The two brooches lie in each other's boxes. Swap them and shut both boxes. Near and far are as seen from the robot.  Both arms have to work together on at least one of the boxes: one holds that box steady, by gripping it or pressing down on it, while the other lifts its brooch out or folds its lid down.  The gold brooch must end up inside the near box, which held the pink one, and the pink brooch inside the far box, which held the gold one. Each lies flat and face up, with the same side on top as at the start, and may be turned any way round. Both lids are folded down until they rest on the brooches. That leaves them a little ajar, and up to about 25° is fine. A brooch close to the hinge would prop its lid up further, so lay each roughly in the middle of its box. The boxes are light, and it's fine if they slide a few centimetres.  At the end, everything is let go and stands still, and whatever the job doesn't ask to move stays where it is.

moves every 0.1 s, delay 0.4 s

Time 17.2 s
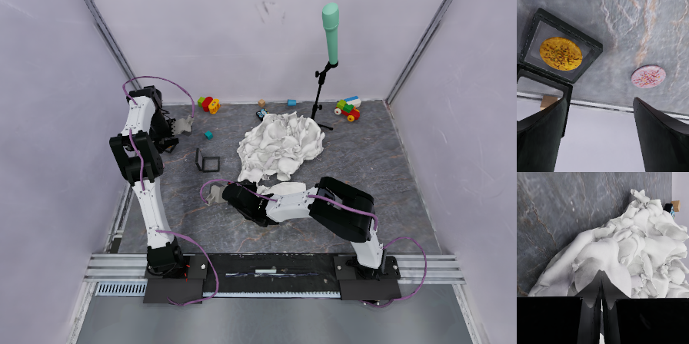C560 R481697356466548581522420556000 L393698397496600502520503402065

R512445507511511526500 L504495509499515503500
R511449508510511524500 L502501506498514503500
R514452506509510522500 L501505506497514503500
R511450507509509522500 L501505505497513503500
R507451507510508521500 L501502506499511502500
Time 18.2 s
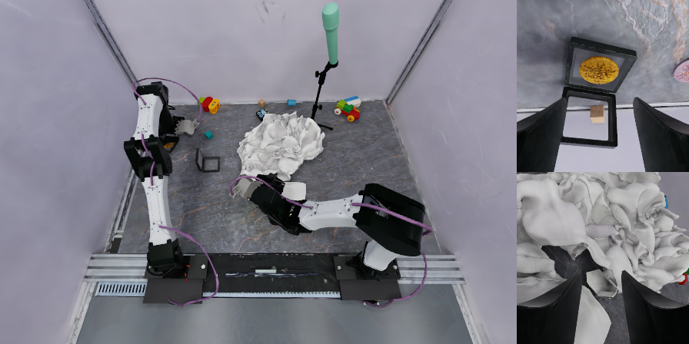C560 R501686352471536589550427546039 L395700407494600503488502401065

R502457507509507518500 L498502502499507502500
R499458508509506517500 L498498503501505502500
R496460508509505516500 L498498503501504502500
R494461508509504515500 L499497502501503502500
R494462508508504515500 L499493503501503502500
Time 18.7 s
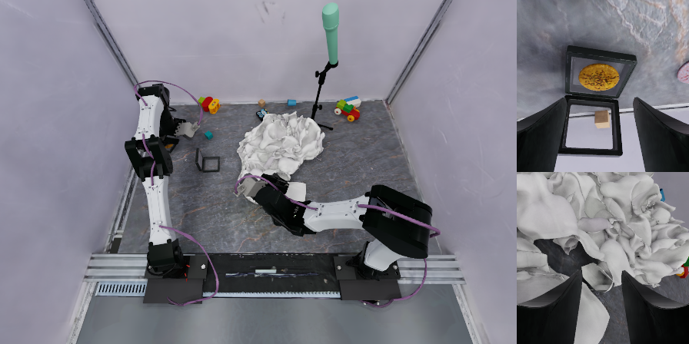C560 R504685352473534590554428544039 L395702407494600501481500402065

R494462507508504515500 L499492502501502502500
R494462507508504515500 L498491502501502502500
R494464507508504514500 L498493501
R493472506507503511500 L499494500
R493482505504502508500 L500497499
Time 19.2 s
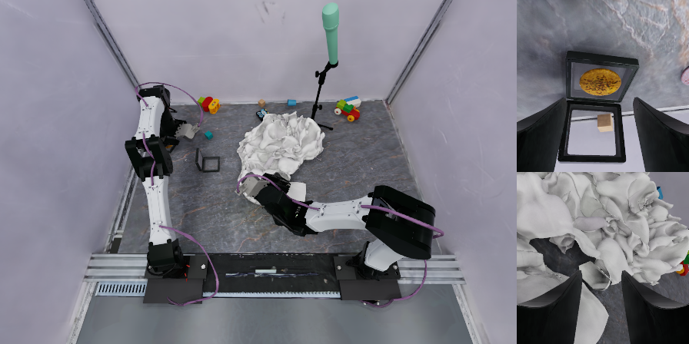C560 R505684352473533590556429543039 L395704407494600501479500402065

R494489503502500504500 L500498499
R494493502 L501498499
R496498501 L501498500
R498500500
R499502499
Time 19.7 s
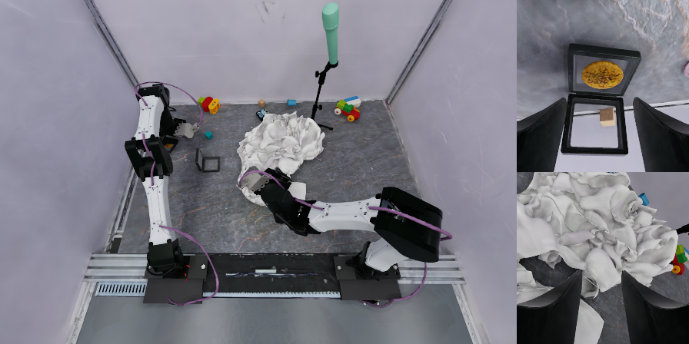C560 R505676353474525593565433536039 L394703408493600502478500403065

R499502499
R499502499
R499502499
R499502499
R499502499
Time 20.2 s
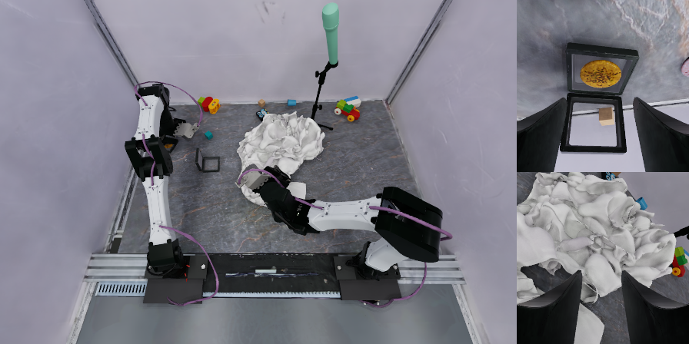C560 R504674354473523594566434535039 L394702407493600501478500403065

R500502499
R500502499
hold
hold
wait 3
L501505500500501498500
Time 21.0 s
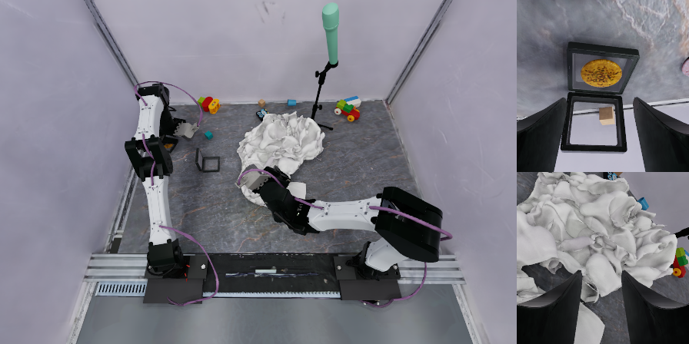C560 R504675354473524593566434536039 L394702407493600501478500403065

L501509499499502496500
L501512499499502495500
L501515498498502495500
L500518498498502496500
L500519498498501497500
L500521497498501497500
L499518499
L499515500
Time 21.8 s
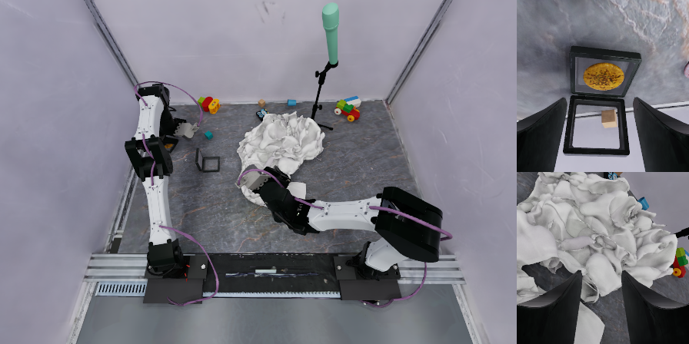C560 R504675354473524593565434536039 L395703408494600502476501403065

L498511502
L498510501
L498510500
L498506500
L498506500
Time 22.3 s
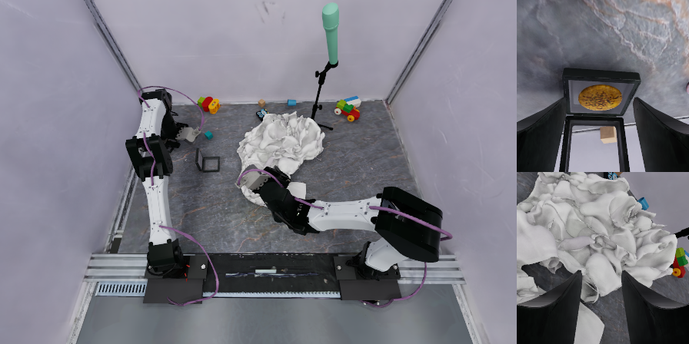C560 R504675354473524593565433536039 L396709407496600499475498403065

L498506499
L498506498
L499505497
L499505497
L499505497
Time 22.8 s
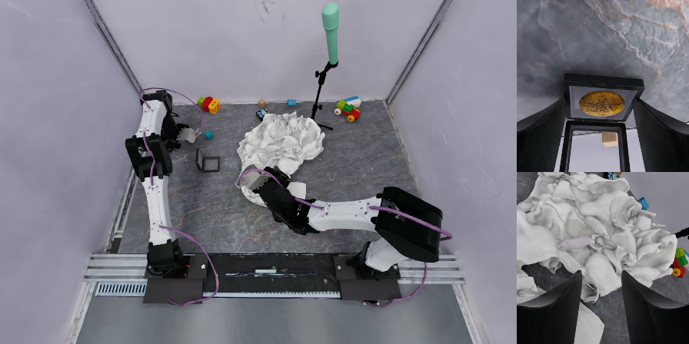C560 R504675354473524593565433536039 L396710408495600500475499403065

L499505497
L499505497
L499505497499500498463
L499505497499500498463
L499505495498499498474
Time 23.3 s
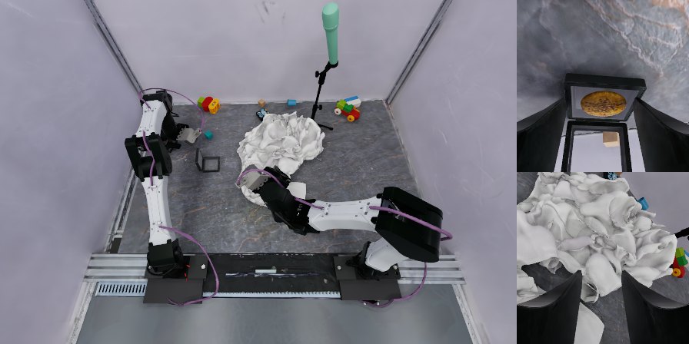C560 R504675354473524593565433536039 L396711408495600501475500403065

L499505496498499498487
L499505496498499498487
L499505496498499498487
L499495500500500499490
L499485503502500500490
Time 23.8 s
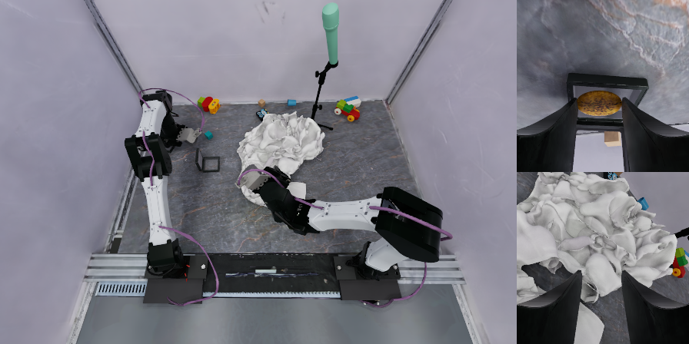C560 R504675354473524593565433536039 L395710408495600502475500403043

L502474504503499500490
L506463505504499501490
L520467508505497502490
L533478508504496502490
L545488507503495501490
L553487510504494501490
L553486511506493501490
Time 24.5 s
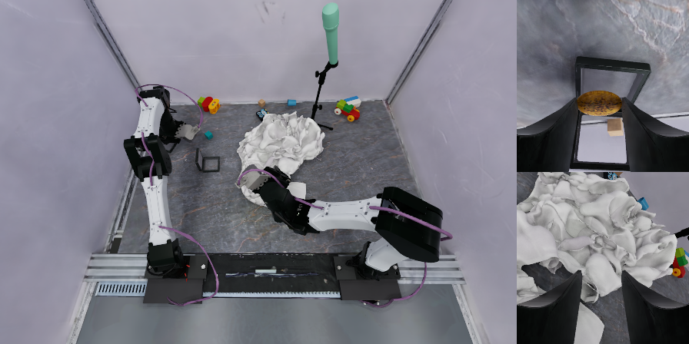C560 R504675354473524593565433536039 L395704410496600505475504403043

L548485511508492501490
L531490507505492501490
L530488503505492501490
L533482501505492501490
L541483498504491501490
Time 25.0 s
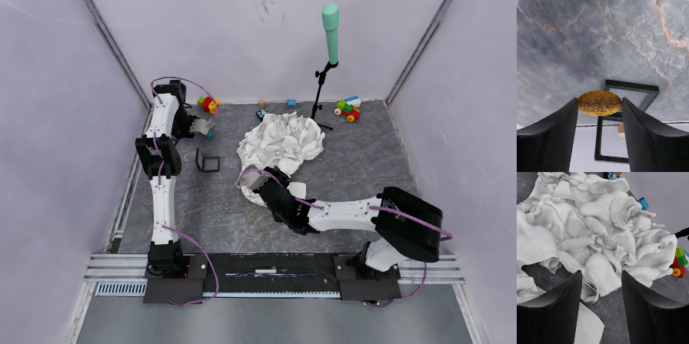C560 R504675354473524593565433536039 L412701412497600508477507403043

L535482499504494501490
L535480493503494501490
L533479488501493502490
L536478482499491501490
L527476486501493502490
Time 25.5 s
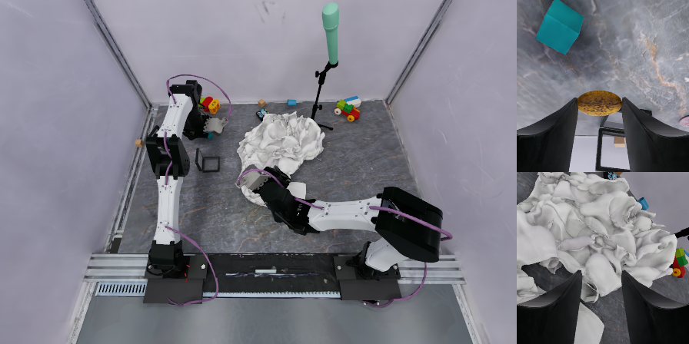C560 R504675354473524593565433536039 L425702412497600508483508402043

L528475480499493502490
L525477473497493503490
L525475464495492503490
L524474457497492503490
L522472457501492502490
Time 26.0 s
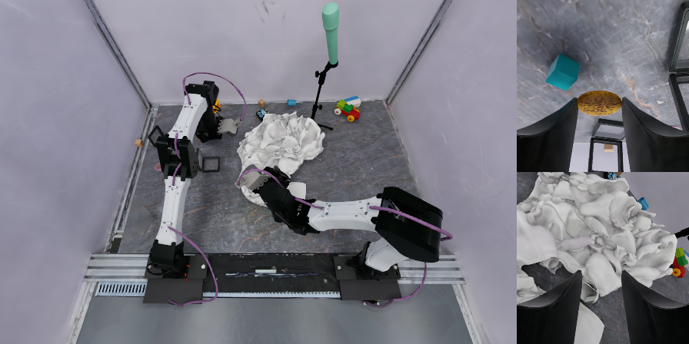C560 R504675354473524593565433536039 L438701407497600505487504401043

L518472463505493501490
L514473483510494500490
L511484493511494499490
L508495495509494500490
L506500493507495500490
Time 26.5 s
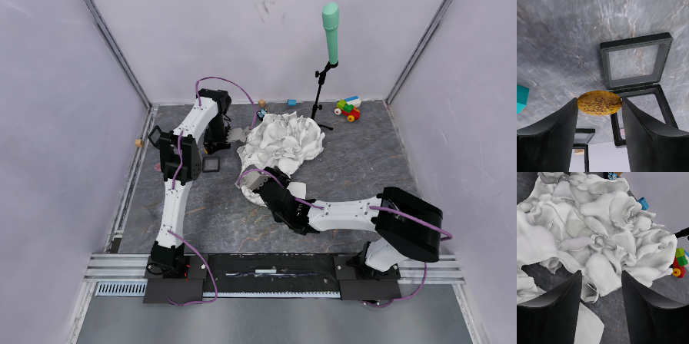C560 R504675354473524593565433536039 L446700390494599490493490401043

L507497496507496500490
L508491501508497500490
L507489505509498500490
L506490507508498500490
L504492506507498500490
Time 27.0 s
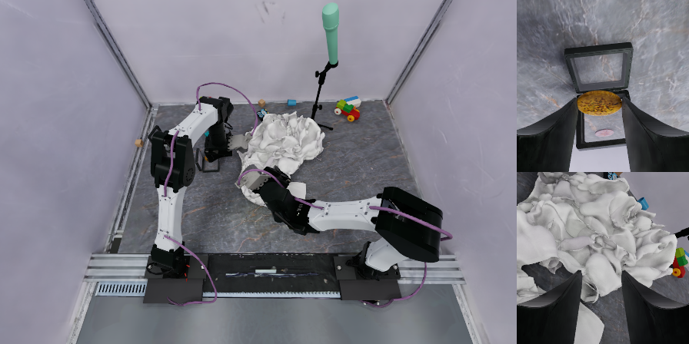C560 R504675354473524593565433536039 L447701382494599492499492400043

L503493507507498500490
L502494506506498500490
L503491506506499500490
L503487507506499500490
L503486506506499500490
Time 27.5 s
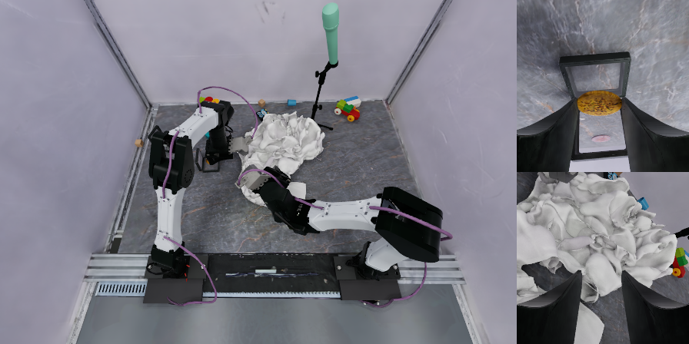C560 R504675354473524593565433536039 L447703381494600494500494400043

L503485506506499500490
L502485505505499500490
L503485505505499500490
L502485505505499501490
L502489505504499501490
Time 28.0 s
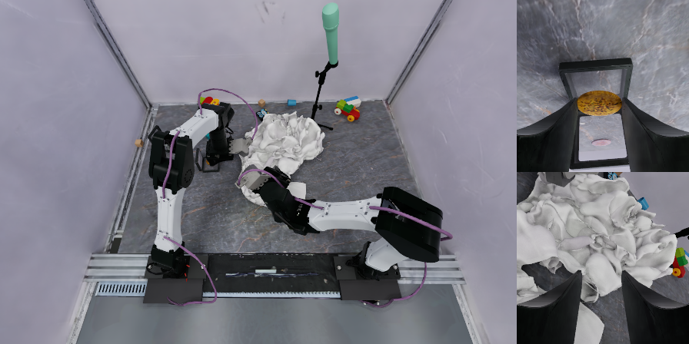C560 R504675354473524593565433536039 L447705381495600494500494400043

L502493504503499501490
L502498503
L501499503
L500499503
L500499503
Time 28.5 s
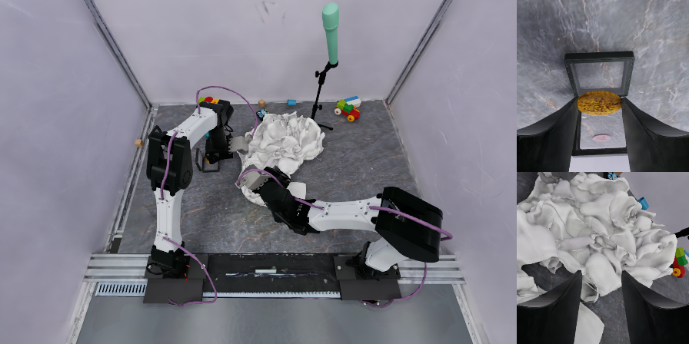C560 R504675354473524593565433536039 L447702381495600498502498400043

L500499503
L500500502
hold
hold
hold
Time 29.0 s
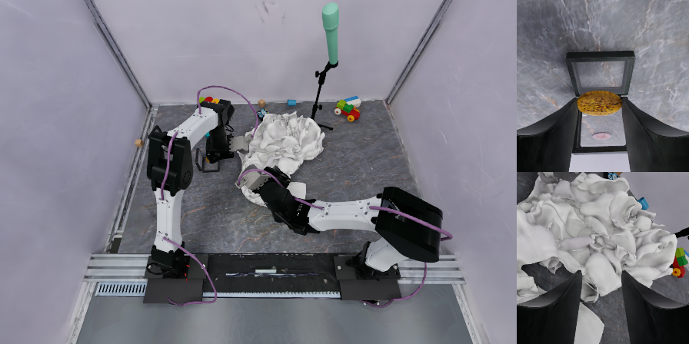C560 R504675354473524593565433536039 L448701382494600499502499400043

hold
L498509499
L496516497499499500490
L496518496
L495521493497499501490
L494521493497499501490
L494518493497499501490
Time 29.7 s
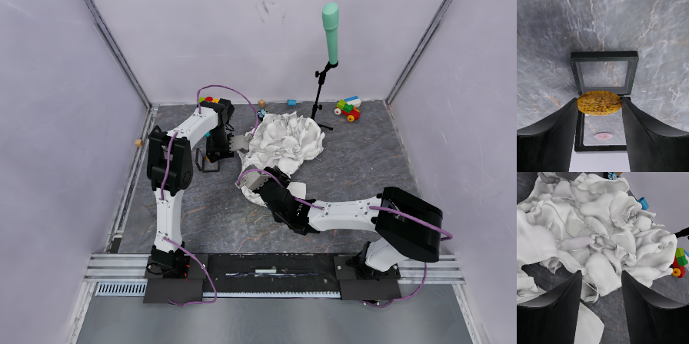C560 R504675354473524593565433536039 L448701383495600500502500400043

L494520492496499501490
L494519492496499501490
L494520492496499501490
L494522491495499501490
L494523491495499501490
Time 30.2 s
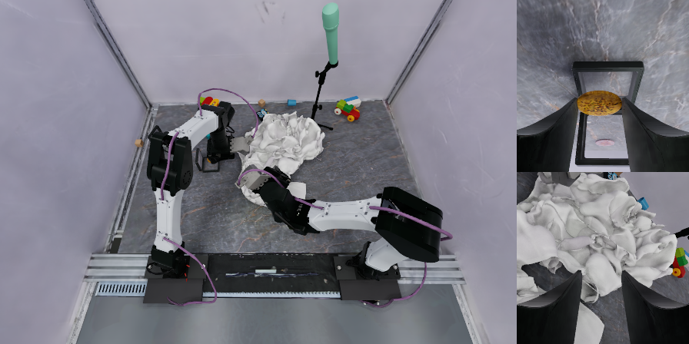C560 R504675354473524593565433536039 L448705383495600502502502400043

L495523491495499502490
L495522490495499502490
L494521490494499502490
L493520489494499502490
L493520489494499502490
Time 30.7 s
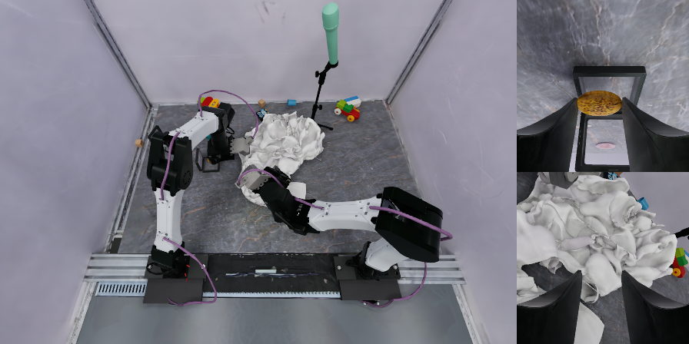C560 R504675354473524593565433536039 L448706384495600503502503400043

L493520489494499502490
L493519488493499502490
L494517490494499502490
L496513492495499501490
L497506495
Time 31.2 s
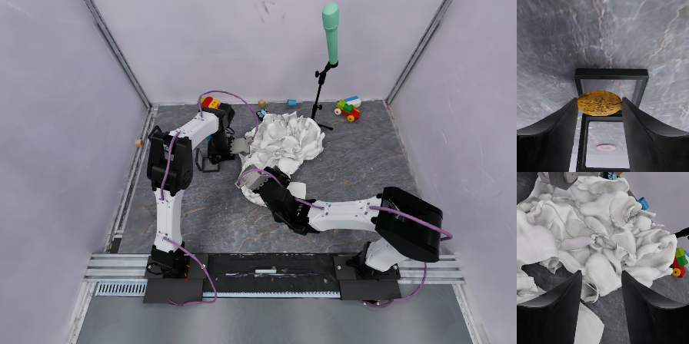C560 R504675354473524593565433536039 L448707384496600503502504400043

L497504496
L497504496
L498503496
L498503496
L498503496
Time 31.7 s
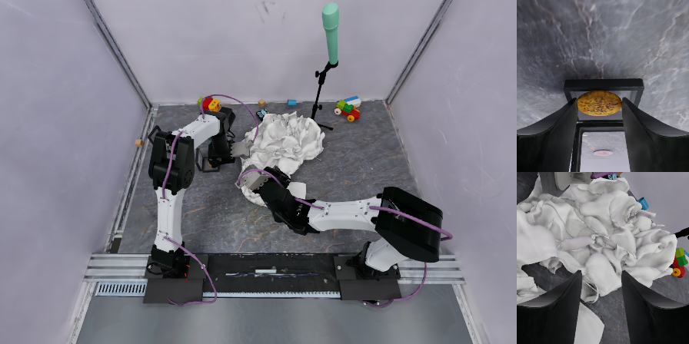C560 R504675354473524593565433536039 L448710382494600500502500400043

L498503496
L498503497
L498503497
L499501498499500500514
L500500500499500500511
L500490504502500500519
L502480510505501498510
L496465505503500501507
L491450502502500503500
L484431503502500509460
L480418505503501514460
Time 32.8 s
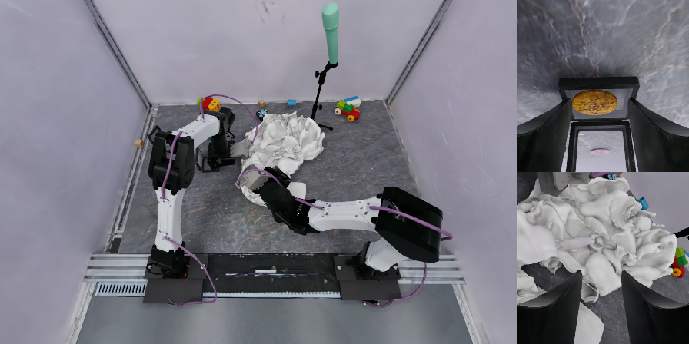C560 R504675354473524593565433536039 L447710381494600498503498400058

L485431505504502512470
L474450499503502512500
L464470494501501511500
L454474496502501512500
L450478500504502511500
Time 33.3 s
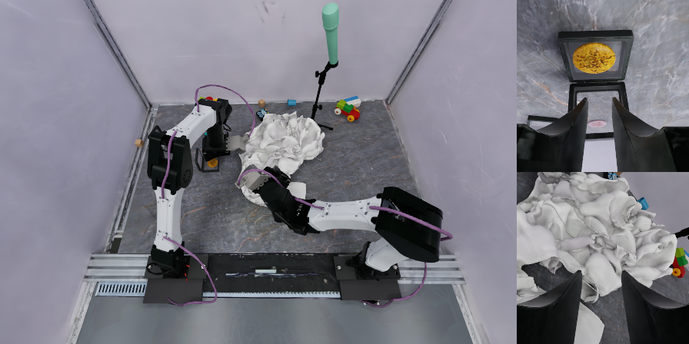C560 R504675354473524593565433536039 L443697382487599496505496400023

L451480502506504511500
L467477506508506507500
L484486512510507505500
L497495517512507503500
L506499516511506502500
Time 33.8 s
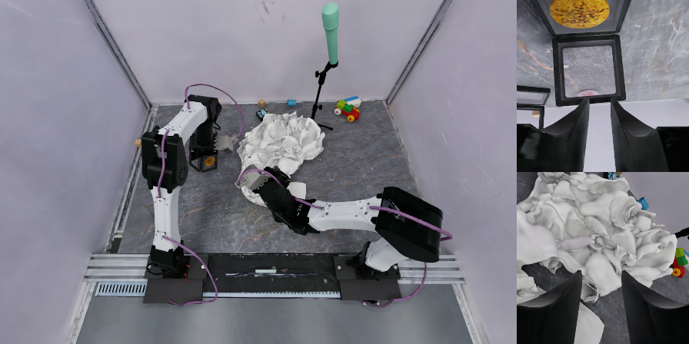C560 R504675354473524593565433536039 L428695378474596488509490401021

L512497517511505501500
L521493519511505499500
L527494516510505498500
L532495514508504498500
L533497512507503498500
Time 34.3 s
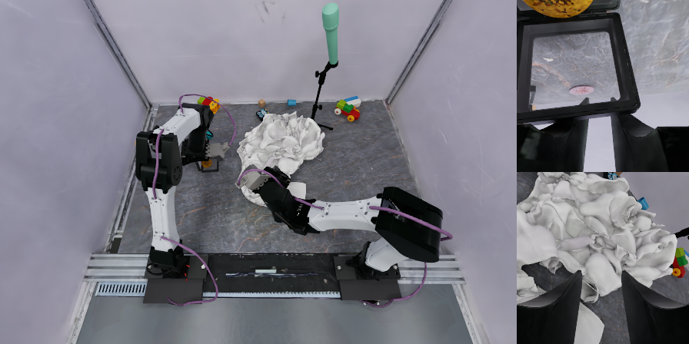C560 R504675354473524593565433536039 L420699376468594487509489401021

L532500511506502497500
L533501513507502496500
L533501514508502495500
L533500516508502494500
L532501516508502494500
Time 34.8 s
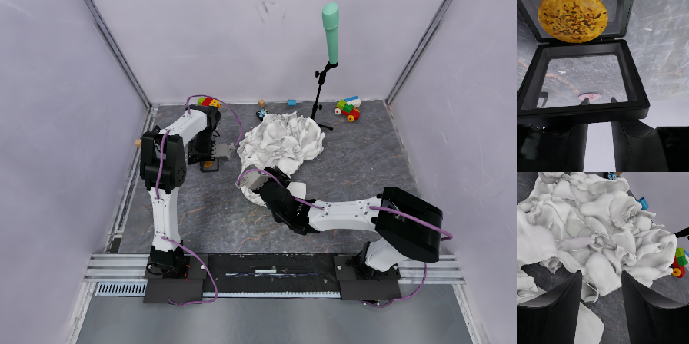C560 R504675354473524593565433536039 L426701377468594491506492400021

L530501516508502493500
L526497516508502494500
L524495516509502494500
L522496516508502494500
L523499516508503494500
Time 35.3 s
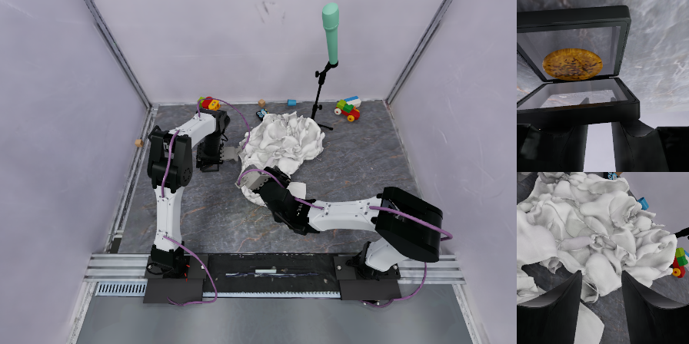C560 R504675354473524593565433536039 L433707377470595490506491401021

L523498516508503494500
L523501515507503493500
L523504514507503493500
L523506514507503493500
L522505513506504493500
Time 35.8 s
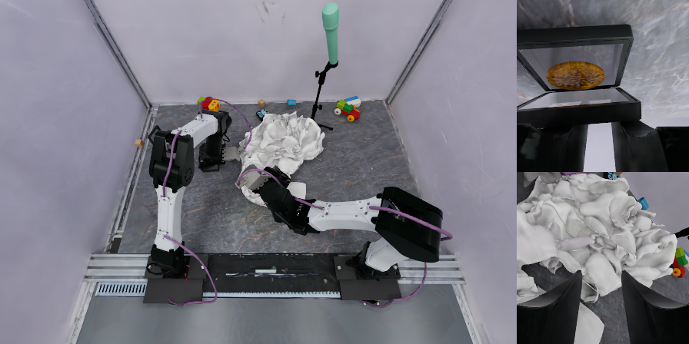C560 R504675354473524593565433536039 L435708377472595491507492401021

L522505512505504493500
L522505512505504493500
L522504512506504493500
L522504512506504493500
L522505512506504493500
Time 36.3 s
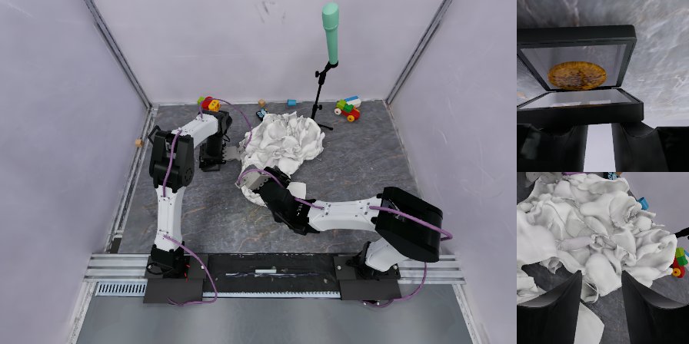C560 R504675354473524593565433536039 L435708378472596492508493401021

L522504512505504493500
L522504512505504493500
L512493510504502496500
L502482507503500499500
L504476505502500499500
L506470504500501500500
L514474509
L521481513
L525490514
L528494513502502499500
L525496511503502498500
L520496509504502498500
L516494508505502497500
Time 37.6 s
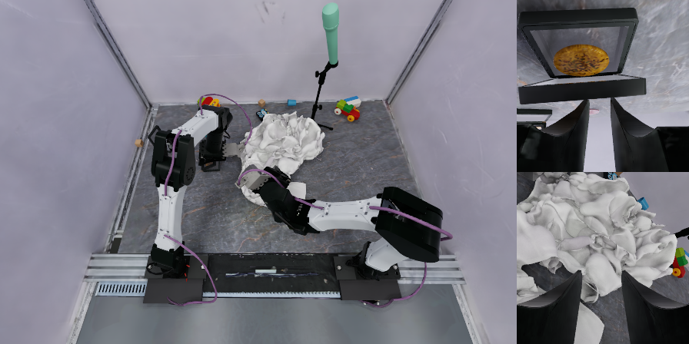C560 R504675354473524593565433536039 L435705379471595489509491401021

L515497508505503497500
L515500509505503497500
L515503509505503497500
L515506509505503497500
L515509508505503497500
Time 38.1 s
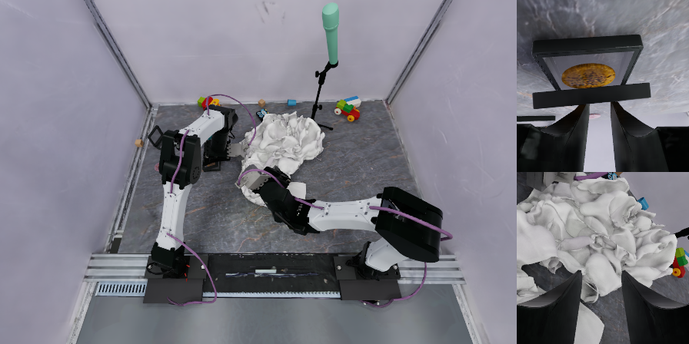C560 R504675354473524593565433536039 L439707380470594487510489401021

L515511508505503497500
L517510508504503496500
L519509508504503495500
L520508508504503494500
L520508508504503494500
L520508508504503494500
